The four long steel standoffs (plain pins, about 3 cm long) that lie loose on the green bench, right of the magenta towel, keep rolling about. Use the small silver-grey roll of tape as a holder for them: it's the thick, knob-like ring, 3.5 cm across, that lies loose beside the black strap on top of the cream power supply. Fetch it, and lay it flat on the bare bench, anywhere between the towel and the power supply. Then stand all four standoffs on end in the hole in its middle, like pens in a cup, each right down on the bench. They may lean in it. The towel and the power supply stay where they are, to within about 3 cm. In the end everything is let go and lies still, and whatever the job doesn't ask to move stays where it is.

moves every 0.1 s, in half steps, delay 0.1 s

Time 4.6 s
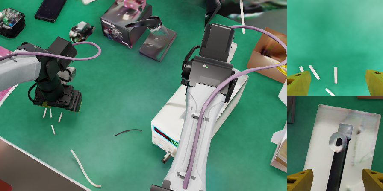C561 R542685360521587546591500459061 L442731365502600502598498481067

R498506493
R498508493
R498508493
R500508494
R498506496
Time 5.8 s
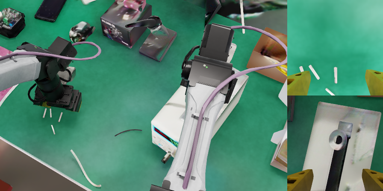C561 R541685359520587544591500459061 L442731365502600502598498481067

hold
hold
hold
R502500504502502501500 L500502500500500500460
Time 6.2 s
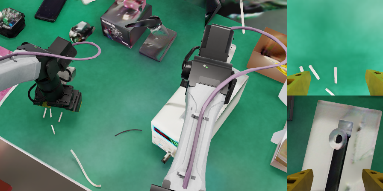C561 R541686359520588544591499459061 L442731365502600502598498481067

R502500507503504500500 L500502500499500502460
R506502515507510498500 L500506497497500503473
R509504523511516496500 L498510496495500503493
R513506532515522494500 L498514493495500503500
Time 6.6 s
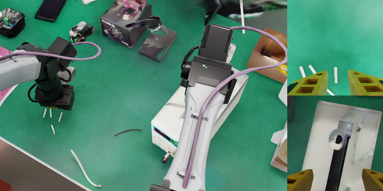C561 R541686360522587544591499458061 L442731365502600502598498481021

R516504537518526494500 L498518490492500504500
R519502537518526494500 L498520490490500505500
R520502535518524494500 L498520490490502505500
R521508531514518496500 L498516490493500505500
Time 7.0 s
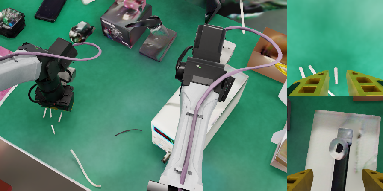C561 R542688364528584547587498450061 L442733365501600500598499482021

R519512527511514496500 L500510494
R519516527508510499500 L500510494
R518520525506508500500 L500510494
R518522525506506500500 L500510494
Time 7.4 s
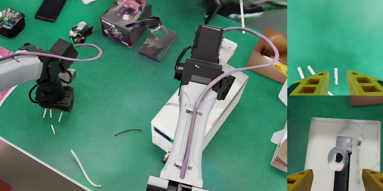C561 R544691367531583547585498447061 L442733364501600499598499481021

R521520525506506500500 L500508494
R521512525508506499500 L498506496
R519508524508506499500 L498504499
R517502520508506499500 L498506499497500500500
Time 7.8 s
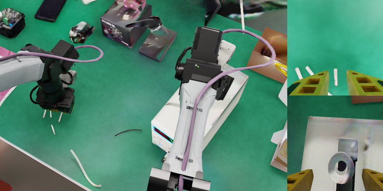C561 R545696369531583547585498447061 L442734364500600498598499481021

R514498517508504499500 L497510497496500502500
R514492514508504499500 L497516495493500502500
R514490512508506499500 L495520493492500504500
R514492509506506500500 L495520493492500504500
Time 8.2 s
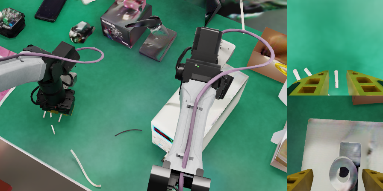C561 R545696370531582547585498447061 L442737363499600495598500481021

R512492507506504500500 L497520495493500502500
R512492507506504500500 L495522493492500504500
R512490507506504500500 L495524493492500504500
R510490506506504500500 L495524493495500503500
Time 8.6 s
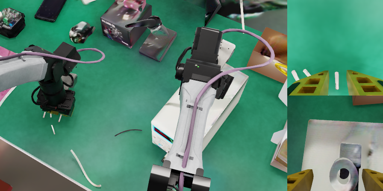C561 R545696371531582548585499447061 L442736363498600494598501481021

R509492505 L495524493495500503500
R506494502 L495524493
R502494501 L495524493
L495524493
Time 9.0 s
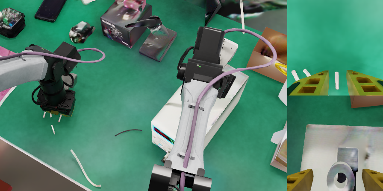C561 R546696371532581549584499446061 L442736363498600493598501481021

L495524493
L495524493
L495524493
L495524493
L495524493
L495524493
L495524493
L495524493
L495524493
L495524493
L495524493
L495524493
R498500499500500500460 L495524493496500502480
R498500499500500500460 L495524493496500502480
R498500499500500500477 L489524491493500505494
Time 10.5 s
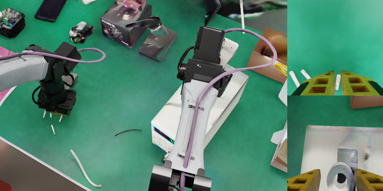C561 R547696371532581549584499446031 L442737363499600493598500481003

R498500499500500500488 L488522487492500506500
R498498499500500500488 L486514480488500508500
R498496496500500500488 L481504473484500510500
R493480484 L484482484487502510499
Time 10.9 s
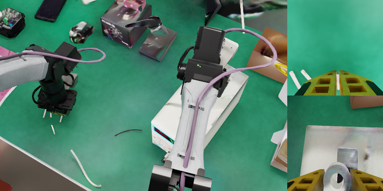C561 R547696371532581549584499446031 L442736363498600492598500481003

R490464471 L490460494489502509499
R479450459500498500490 L505440522503504503499
R470434451500496500490 L517426548517506496499
R451440462500488500490 L517436548526510493499
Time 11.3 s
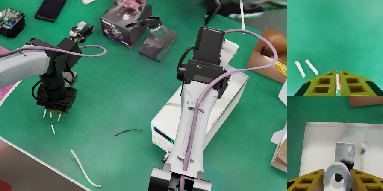C561 R546692367532581548584499446031 L443731364497600491598501481003

R435458474499480502490 L515446544531514492499
R404484487495468503490 L508456531535518490499
R380502493490458505490 L507462526539520488499
R356504497489448504490 L503468518542522488499
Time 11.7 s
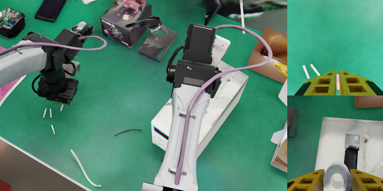C561 R535687366527582551589499454031 L444727367500600501597500476003

R344496496490440505490 L505470519546524486499
R334490496492436504490 L507468519550526484499
R329488495492434504490 L508464522552526481499
R333504500492434504490 L510462522554528480499
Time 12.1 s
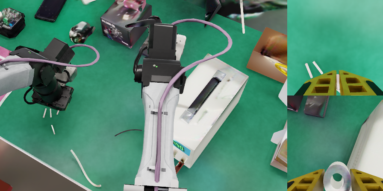C561 R510689367511585552598498482031 L442726364506599515594500466003

R335518510493436502490 L512460523555528478499
R351562521493442502490 L512462520553528477499
R363606529489446501490 L512460520552528476499
R388642537487456500490 L511460517550528474499
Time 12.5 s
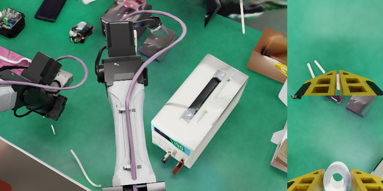C561 R486692370496585552599499511031 L441725361515594532589500455003

R407656539489464501490 L513460516549528473499
R434656541493474502490 L508460515547526472499
R451648540497480503490 L507460516546524473499
R466626537502486504490 L507460516542522475499
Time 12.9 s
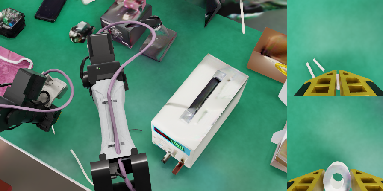C561 R475716376490588546597499523031 L439725358528586542584499446003

R473608535505490504490 L509462518541520477499
R475582526505490504490 L509464518535516480499
R476564519502490504490 L506466515532514480499
R479548509500492503490 L506466518529510485499
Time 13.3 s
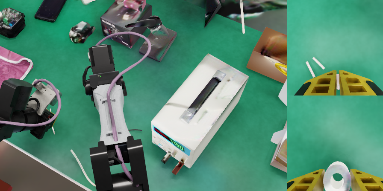C561 R474729380490588547597498524031 L438725356536580548581498441003

R480540502497492503490 L503468518526508485499
R481532497497492503490 L505468519523506488499
R484532494497492503490 L505470519521506491499
R485532493496492502522 L506468521519506493499
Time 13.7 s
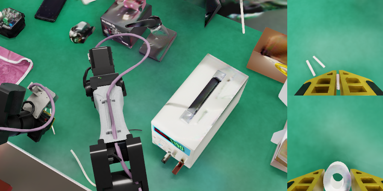C561 R473730382489587549597498524031 L437726355539577550580498440003

R485532490495492503522 L508468522519504493499
R485530490493492502516 L508464528522502490499
R485530487493492502500 L510458532525502489499
R487524484493492502500 L517450538531500485499
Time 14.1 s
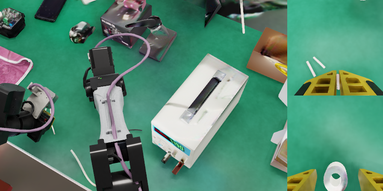C561 R473730382489586549597499524052 L437725356540576551580498440003

R490516481493492502500 L524442546537498481499
R496482471494494500500 L534434552545498475499
R502446463 L543424557550496472499
R510396448 L552418557555496465499
